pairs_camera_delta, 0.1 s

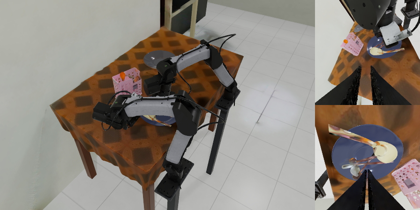R 23 0 1280, -7 59 81, -95 -28 12, 5. L -112 17 1102, 19 -24 95, 78 63 0, 23. Camera 983, 0 -73 -68

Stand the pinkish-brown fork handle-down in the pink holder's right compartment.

R: position x=-1 y=-5 z=-4 rotation rx=-0.5 ry=-0.5 rz=+1.4 grip=-5 | L: position x=+0 y=+0 z=+0 rotation rx=+0.0 ry=+0.0 rz=+0.1 grip=+1
